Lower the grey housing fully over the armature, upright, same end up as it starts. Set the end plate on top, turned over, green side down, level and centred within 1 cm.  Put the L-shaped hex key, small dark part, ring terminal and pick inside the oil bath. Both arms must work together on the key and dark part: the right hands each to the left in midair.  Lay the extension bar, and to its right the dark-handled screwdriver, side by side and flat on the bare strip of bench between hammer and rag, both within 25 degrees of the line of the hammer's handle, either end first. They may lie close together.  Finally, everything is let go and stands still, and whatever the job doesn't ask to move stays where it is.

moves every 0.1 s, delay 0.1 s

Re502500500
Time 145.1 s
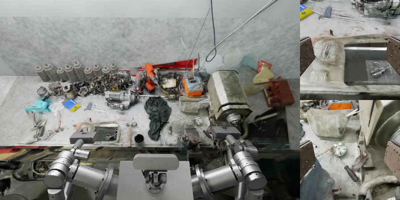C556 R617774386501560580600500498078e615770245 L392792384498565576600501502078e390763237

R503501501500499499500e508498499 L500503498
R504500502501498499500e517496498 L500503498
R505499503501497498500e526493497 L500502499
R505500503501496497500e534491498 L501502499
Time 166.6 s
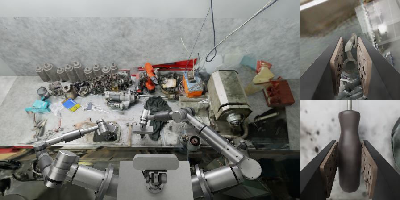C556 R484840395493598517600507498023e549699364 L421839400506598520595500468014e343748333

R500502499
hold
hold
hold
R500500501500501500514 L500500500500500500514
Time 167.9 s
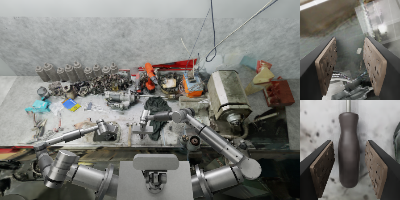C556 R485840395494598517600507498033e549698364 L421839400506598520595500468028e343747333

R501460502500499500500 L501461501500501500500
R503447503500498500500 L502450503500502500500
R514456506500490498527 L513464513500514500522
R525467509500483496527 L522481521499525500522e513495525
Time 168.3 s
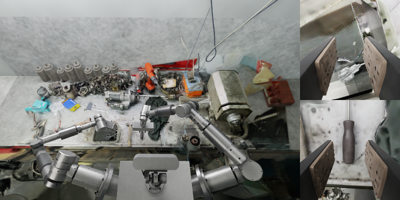C556 R486823395494598517600506503042e553684366 L422822400507598519593500462036e342742337

R541482511499476495509 L532496528499532500505e523500531
R551493514498468494500 L539507532499538499500
R556498515497466494500 L541509534500540498500
R558499515497466495500 L540509534501540497500
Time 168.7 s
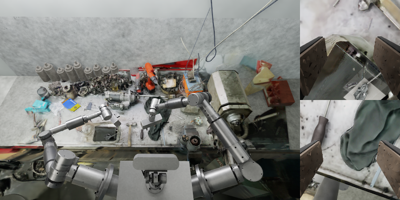C556 R504816399496599512589498545060e568676372 L436822412516598511560499420050e351740349

R558500515497466496500 L539509532501537496500
R558500516496466496500 L537508530502535496500e541504525
R553511514496466496500 L527505521502524496500e531505516
R549522512496467497500 L518503512501513497500
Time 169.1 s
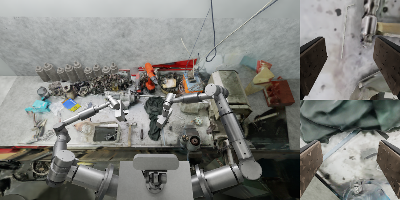C556 R529817406498600505552497586060e589677379 L451826425524597502509500400050e366740361

R536523507496475498500 L508501506500506499500
R523520505497483499500 L502500502
R511511502499492500500
R502503500
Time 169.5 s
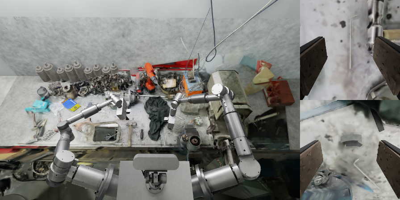C556 R542826408500600499519501598060e599684382 L453827428526597500501500400050e371741363

hold
hold
hold
R500505501 L500506499500501500474
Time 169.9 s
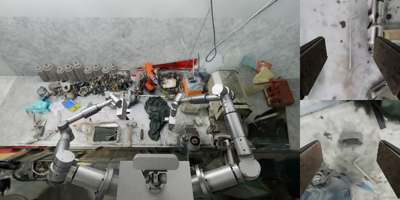C556 R543826408500600499519501598060e600685382 L454827428526597500501500400050e371741363

R501511501 L500513499500501500474
R502520502 L501522499500500500492
R502527502 L501530499
R501523501 L501527498
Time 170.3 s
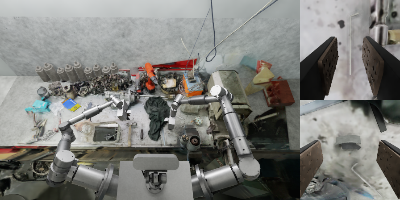C556 R543832409500600499519501598060e599689382 L454833428526597500500500400025e372743363

R500518500 L500521498
R500515500 L500513499
R500513499 L500507500
R500509499 L501504500
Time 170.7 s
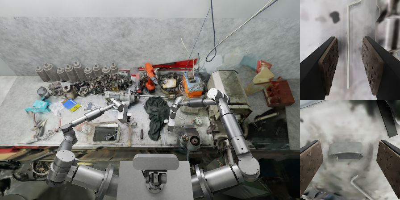C556 R543839410500600499519501598060e598696383 L454841427526597500500500400025e375746362

R500506500 L501503500
R500502500 L500502500
L500502500
R500500500500499500460 L500501500500501500475
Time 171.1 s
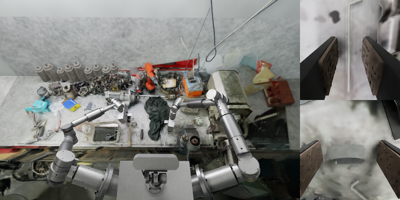C556 R543841409500600499519501598060e597698382 L454843427526597500500500400025e376746362

R501501500500499500460 L500500500500501500475
R500500500500500500460 L500500500500500500494
R500500500500500500464
R500500500500500500464
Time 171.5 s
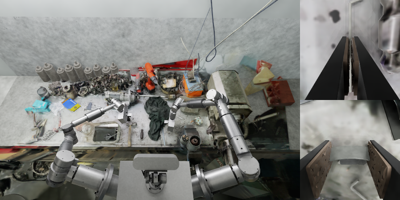C556 R543841410500600499519501598037e597697382 L454843427526597500499500400002e375746362

R500500500500500500464
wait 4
R498489501 L499488499
R496478502 L498476499
R493460505 L495460498
R490446507 L493448497
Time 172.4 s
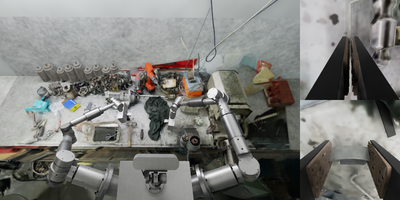C556 R542835410500600499518501598037e598693382 L454836426526597499499499400002e372744362

R484449506500498505490 L483456492501499500499
R480455504499497509490 L473467486
R472466500498495517490 L459483478500497500499e461499474
R465476497497492525490 L451495473500496500499e457502465
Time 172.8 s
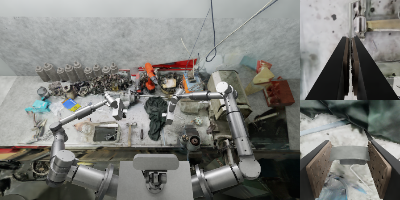C556 R533815411489599498514504599037e605683382 L446818421527596501500501400002e360738358

R462482496497492529490 L447501470500496501499
R460486494498493531490 L446502468499496501499
R459487493499493532490 L451506472499497500499
R460487493499493532490 L456511475500497500499
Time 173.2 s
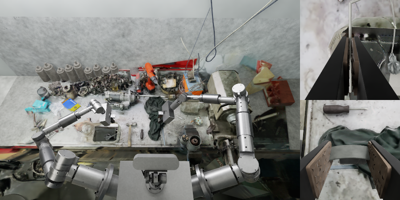C556 R515806409448585490495508600037e624696380 L424818409526597502506501400002e342737343

R463488493499494530490 L468522481e484505470
R465489493500496529490 L479531487e495513479
R475493494500498520490 L490536492
R485497496499499512490 L495538496
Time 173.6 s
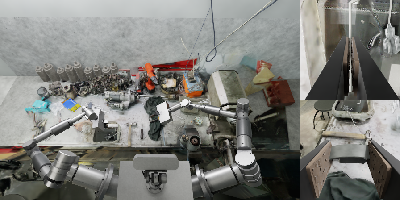C556 R499801406418555485483502599037e633723373 L412828403526597503507501400002e335738332

R493499498500499506490 L498527498
R498499500 L499516498
L500507499
hold
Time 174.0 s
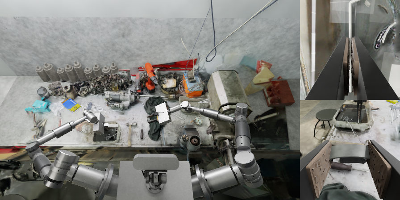C556 R497800406414548484482500598037e633730371 L411838402526597503508501400002e337741330

hold
hold
L500500500500499500517
L500500500500499500517
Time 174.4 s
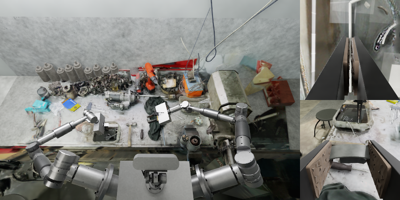C556 R497800406414548484482500598037e633730371 L411838402526597503508501400007e337742330

L500500500500500500506
hold
hold
hold
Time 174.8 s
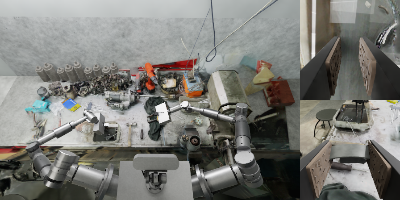C556 R497800406414548484482500598037e633730371 L411838402526597503508501400018e337741330

L500486500
L500472500
L503457501500498499500
L507445501499495497500
L526452502497485491536
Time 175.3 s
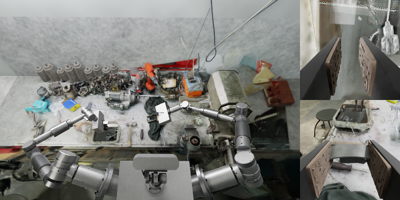C556 R497800406414548484482500598037e633730371 L413824401527596502511499401018e335738330

L544463502495477485536
L554470500491473481517e511526491
L559475499488471479500e516534488
L562476499486471478500
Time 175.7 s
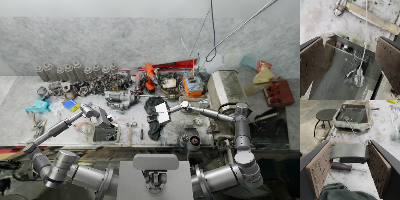C556 R497800406414548484482500598037e633730371 L431808402547588506545482412054e336742328

L561475499485473477500
L561474499483475477500
L561475499480476476500
L559480501478478476500e535537488
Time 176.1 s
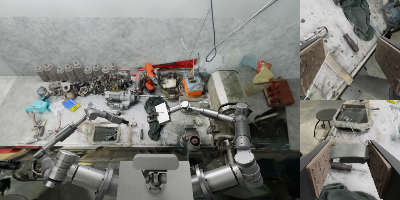C556 R497800406414548484482500598037e633730371 L458797402571569511563444446054e346756324

L556486501477480476500e539538485
L550497503477483476500
L543507505476485477500
L530508504482490483500
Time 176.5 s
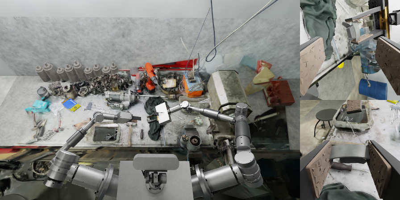C556 R497800406414548484482500598037e633730371 L481793403589544515546412488054e360769319

L519505502489495490500
L509503501495497495500
L503500500
hold
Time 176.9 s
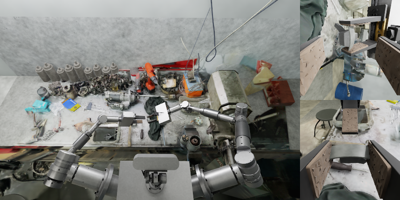C556 R497800406414548484482500598037e633730371 L488795404593534516534406505054e368775315

hold
hold
L503502501500500500493
L507503502500500500493
L514505503
